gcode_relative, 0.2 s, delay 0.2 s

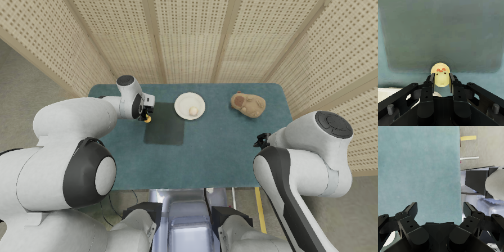R 322 -260 292, -3 1 -100, -100 1 3, 85. L 578 292 70, 0 0 -100, -100 -3 0, 25. Camera 199 27 880, 38 0 -93, 6 -100 3

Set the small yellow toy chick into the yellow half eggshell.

T2 G91 G1 X1.8 Y2.7 Z-9.3 A0.0 B0.0 C0.0 S0.0
